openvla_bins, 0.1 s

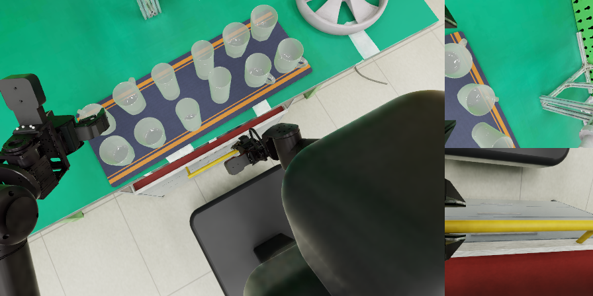R 56 15 1081, -42 8 90, -46 -87 -14, 31. L -319 -78 642, -7 -54 84, 99 -10 2, 103. Camera 828, 0 -20 -98

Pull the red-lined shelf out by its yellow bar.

131 133 127 127 128 128 73 134 124 130 127 128 128 237
